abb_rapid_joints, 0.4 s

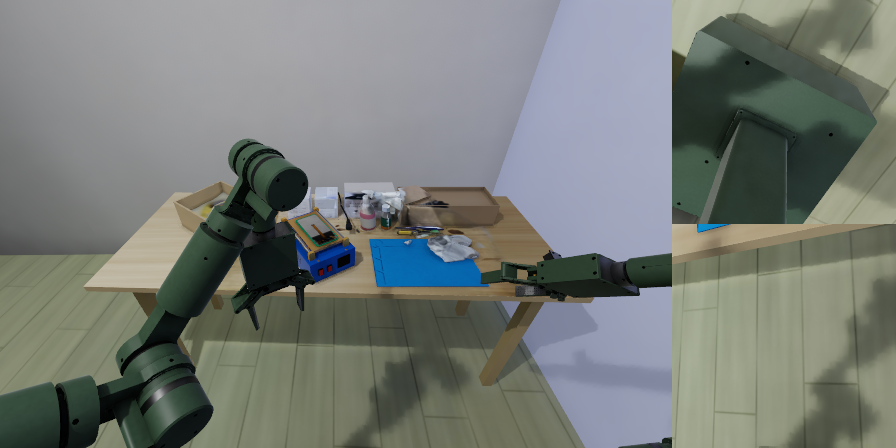R joints 136 -75 75 119 39 -112 -133, 542 -351 215, 58 34 -74, 0 -91 -42, 85. L joints -139 -125 124 -78 -9 136 -81, 482 120 191, -1 1 -100, 47 -88 -1, 85. Torso joints 172. Base. Camera 108 -1 696, 81 0 -59, 0 -100 -1
T_ROB_R: MoveAbsJ [136.1,-75.0,75.2,118.5,39.2,-111.9,-132.6], vmax, fine, tool0;
T_ROB_R: g_MoveTo 85.2;
T_ROB_L: MoveAbsJ [-139.5,-124.9,123.7,-78.3,-9.2,136.0,-81.1], vmax, fine, tool0;
T_ROB_L: g_MoveTo 85.2;
Set_torso [172.1];
Set_base [0.0,0.0,0.0];

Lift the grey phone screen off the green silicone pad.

Set_base [20.9,-2.1,0.0];
